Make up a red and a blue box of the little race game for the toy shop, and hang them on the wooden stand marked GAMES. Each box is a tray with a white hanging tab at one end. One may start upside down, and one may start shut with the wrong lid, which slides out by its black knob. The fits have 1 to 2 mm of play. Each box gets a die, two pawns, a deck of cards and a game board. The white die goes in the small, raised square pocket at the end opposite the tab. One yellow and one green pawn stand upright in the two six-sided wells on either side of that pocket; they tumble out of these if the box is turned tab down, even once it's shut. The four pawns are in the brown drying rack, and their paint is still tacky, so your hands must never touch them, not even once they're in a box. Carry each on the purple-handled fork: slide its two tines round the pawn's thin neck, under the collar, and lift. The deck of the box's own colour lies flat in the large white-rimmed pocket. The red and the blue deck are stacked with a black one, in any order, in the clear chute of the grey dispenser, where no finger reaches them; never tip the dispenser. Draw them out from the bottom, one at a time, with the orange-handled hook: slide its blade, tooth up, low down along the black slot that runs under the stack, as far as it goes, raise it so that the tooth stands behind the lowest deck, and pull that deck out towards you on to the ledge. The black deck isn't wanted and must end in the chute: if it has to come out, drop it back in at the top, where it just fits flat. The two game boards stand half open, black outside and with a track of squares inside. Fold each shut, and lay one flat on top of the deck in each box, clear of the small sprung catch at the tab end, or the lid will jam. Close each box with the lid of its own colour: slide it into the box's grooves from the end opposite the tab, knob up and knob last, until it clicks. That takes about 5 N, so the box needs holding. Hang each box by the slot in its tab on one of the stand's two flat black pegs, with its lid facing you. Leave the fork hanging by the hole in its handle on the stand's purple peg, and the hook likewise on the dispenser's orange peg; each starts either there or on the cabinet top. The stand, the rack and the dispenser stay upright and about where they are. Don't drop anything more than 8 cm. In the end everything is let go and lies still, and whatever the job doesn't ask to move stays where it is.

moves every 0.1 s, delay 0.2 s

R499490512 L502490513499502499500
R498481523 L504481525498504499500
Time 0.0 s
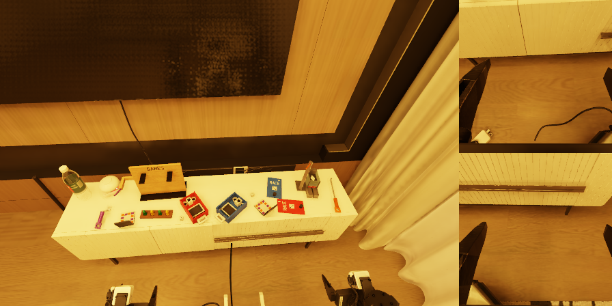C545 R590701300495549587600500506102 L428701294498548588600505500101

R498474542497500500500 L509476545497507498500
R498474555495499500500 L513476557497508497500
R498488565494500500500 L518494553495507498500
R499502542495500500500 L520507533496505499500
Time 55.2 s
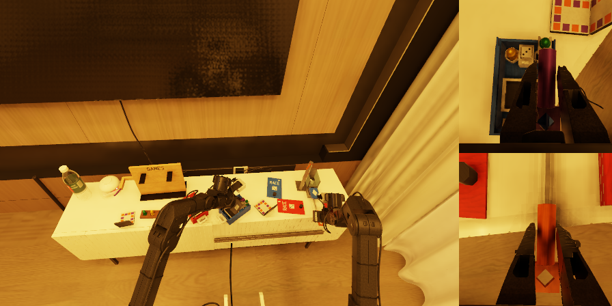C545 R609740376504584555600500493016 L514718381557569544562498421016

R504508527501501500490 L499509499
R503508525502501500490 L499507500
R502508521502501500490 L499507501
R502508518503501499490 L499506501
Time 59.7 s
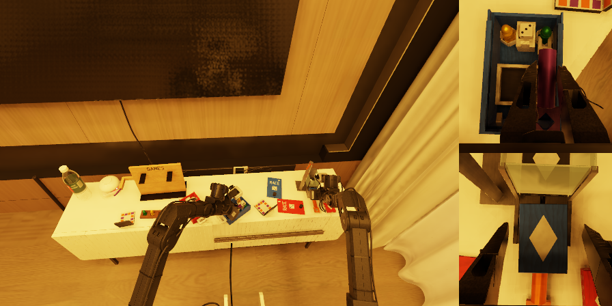C545 R612736405501573568600501497062 L511727378557570543561498421015

R499499502500500499477 L471470496499492501490
R499499501500500499486 L451477496499486501490
R492489497500499500486 L436486493497482503490
R485480493500498500486 L432492492496480504490
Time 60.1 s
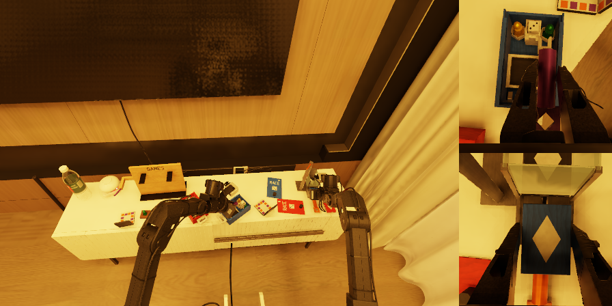C545 R612736405502573568600500497042 L504718376555570546566498425015

R465476484500495500490 L434492490497478503490
R447474478500492501490 L434492491497476503490
R434475474499489502490 L433496490498473503490
R433474474499489502490 L433499491499470503490
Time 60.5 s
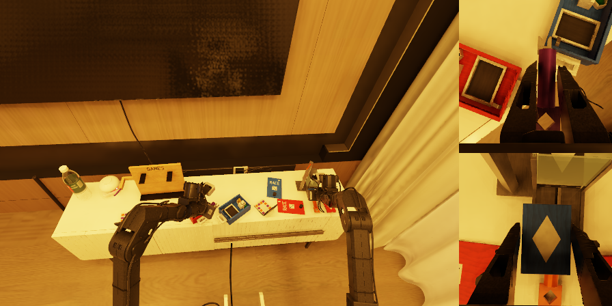C545 R605732400500575567600500500042 L479714373537575555585497447015

R433473476499488503490 L434504490499466502490
R433473478499487503490 L434507490500463502490
R432475483499486502490 L435512489503462502490
R430476486499485502490 L436514489504462503490
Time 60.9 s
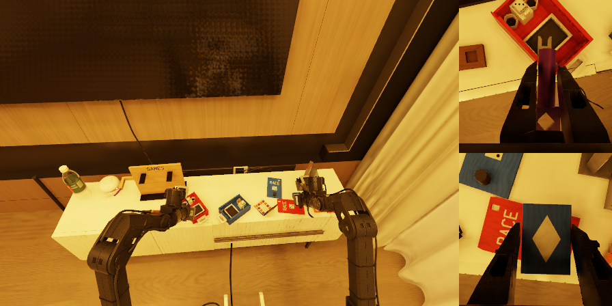C545 R582725390489577563599502514042 L453714369508576564599498490015

R428484490498484503490 L441515489504467503490
R427488495499484503490 L445514490505472502490
R427496500500484503490 L459518497503482501490
R426505500499485502490 L471522502501491501490
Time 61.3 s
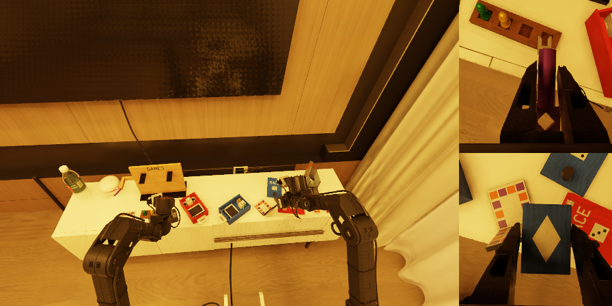C545 R557718384476578558594505532042 L429719365474572565592499538015

R427514500498487501490 L482522508500497501490
R426517500498487501490 L487518511
R430521499498488501490 L493511507
R434523499499490501490 L497503504
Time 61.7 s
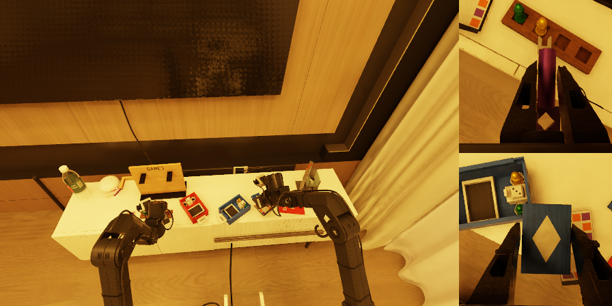C545 R531718385465577553587506549042 L418726366466570562587499549015

R446522498499492501490 L500499502
R456520497499494501490
R472517496499497500490
R483515495
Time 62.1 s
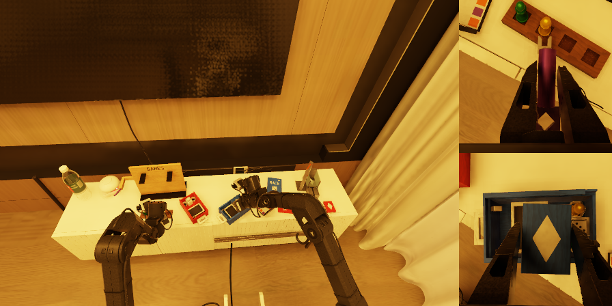C545 R509725384458577547581508559042 L417729367465571562587500549015

R492509496
R496503498
R498499499
R498498500
